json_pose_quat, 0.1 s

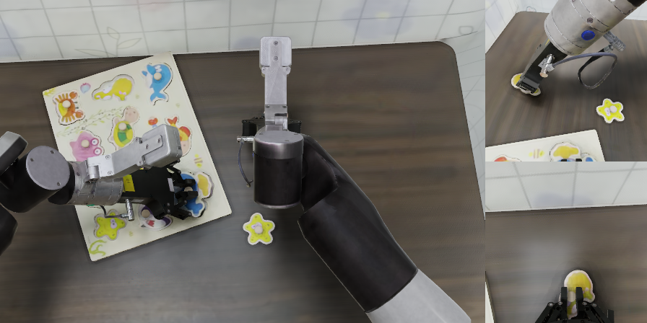R 551 -53 28, 59 -6 -81, -9 -100 0, 11. L 448 83 34, 10 -70 -70, -99 -15 0, 11. Camera 163 23 978, 32 -3 -95, -8 -100 0
{"right": {"position": [0.551, -0.053, 0.028], "rotation": [0.016, 0.950, -0.044, 0.310], "gripper": 0.011}, "left": {"position": [0.448, 0.083, 0.034], "rotation": [0.253, 0.700, -0.601, 0.292], "gripper": 0.011}}

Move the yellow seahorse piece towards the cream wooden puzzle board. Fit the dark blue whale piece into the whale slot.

{"right": {"position": [0.550, -0.053, 0.022], "rotation": [0.017, 0.950, -0.043, 0.309], "gripper": 0.000}, "left": {"position": [0.450, 0.080, 0.031], "rotation": [0.251, 0.701, -0.600, 0.292], "gripper": 0.000}}
